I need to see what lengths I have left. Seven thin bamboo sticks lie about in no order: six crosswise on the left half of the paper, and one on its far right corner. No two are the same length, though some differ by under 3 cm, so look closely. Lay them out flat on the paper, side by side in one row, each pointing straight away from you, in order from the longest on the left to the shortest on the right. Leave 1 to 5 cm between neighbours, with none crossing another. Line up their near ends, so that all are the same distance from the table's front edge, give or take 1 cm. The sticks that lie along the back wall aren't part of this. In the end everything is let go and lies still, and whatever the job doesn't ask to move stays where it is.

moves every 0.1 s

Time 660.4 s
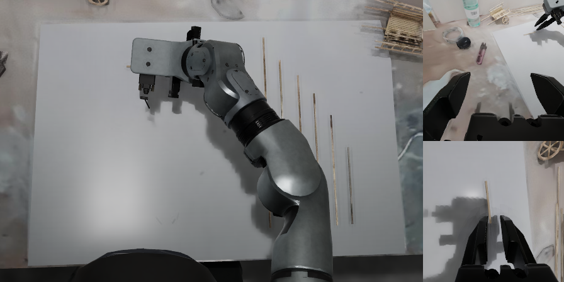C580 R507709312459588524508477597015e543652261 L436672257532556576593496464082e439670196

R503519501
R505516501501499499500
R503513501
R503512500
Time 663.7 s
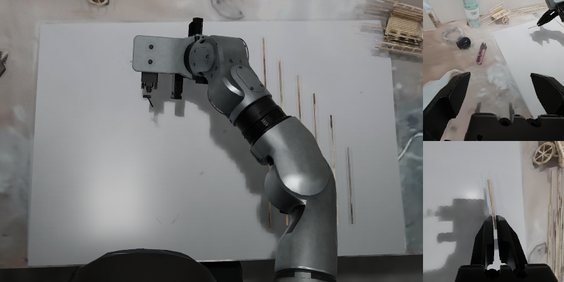C580 R508705312459588524506476597004e548649261 L436672257532556576593496464082e439670196

R518500488499510500500
R533500474497518501500
R540499464496523502500
R548497457495528502500
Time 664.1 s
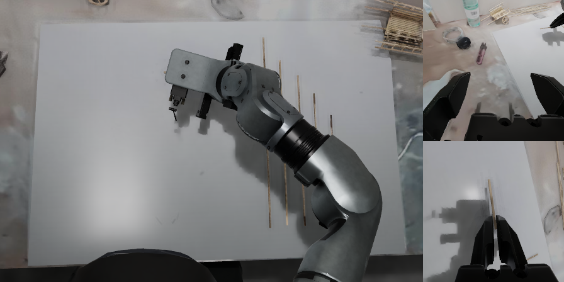C580 R523705304466589530530480593004e562650255 L436672257532556576593496464082e439670196

R548495455495529503500
R550494455496530504500
R552492457497530504500
R552490460498531505500
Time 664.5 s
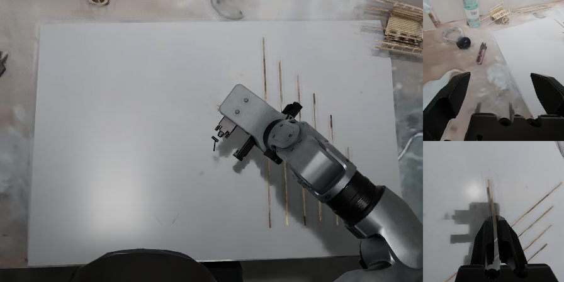C580 R544706286478591535564487576004e578650239 L436672257532556576593496464082e439670196

R553490462499531505500
R554490462500531505500
R553488465501531506500
R553487469503531507500
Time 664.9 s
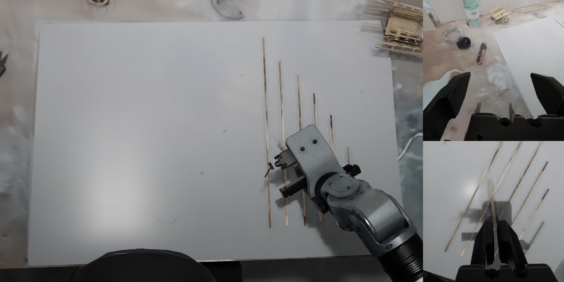C580 R566706268489593535589494545004e586644219 L436672257532556576593496464082e439670196

R553487472504532506500
R555486475506532505500
R559485477507532504500
R557493478506528503500
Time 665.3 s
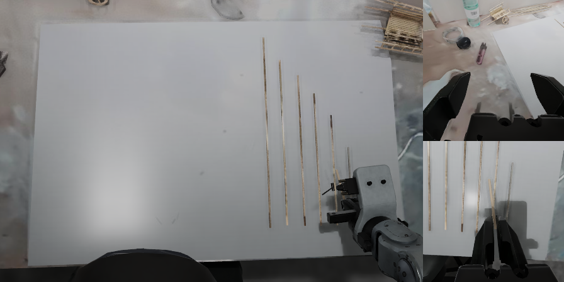C580 R584704255497592540600501506003e586637202 L436672257532556576593496464082e439670196

R553503478504524501500
R536516484501514499500
R520526487498507498500
R509527490497502498500
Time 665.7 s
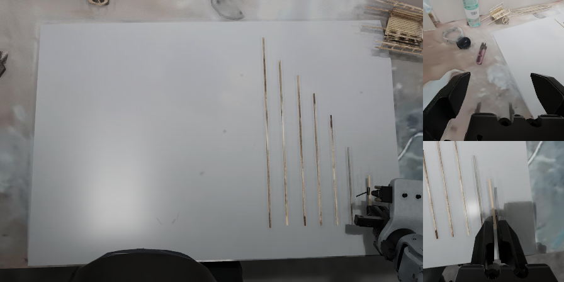C580 R594708254502589545599503490003e584641198 L436672257532556576593496464082e439670196

R507524488496501498500
R506516487496501498500
R505509487496501498500
R505505488497501499500
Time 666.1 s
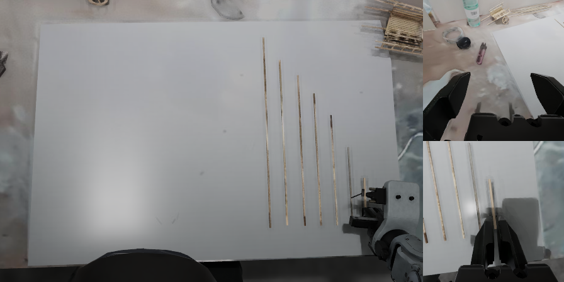C580 R594712253502590544599503489003e584644198 L436672257532556576593496464082e439670196

R505503490497501498500
R505503491498501498500
R505503491497501498500
R503502494
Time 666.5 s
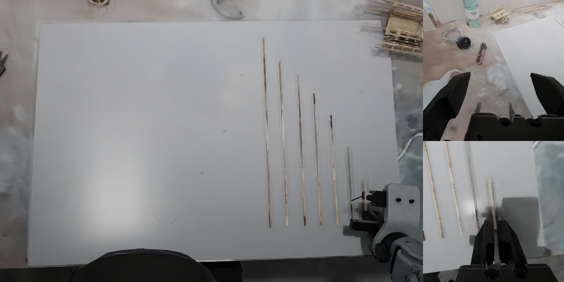C580 R594713252503590543599502489003e584644198 L436672257532556576593496464082e439670196

R502501497
R502501497
R501500498
hold
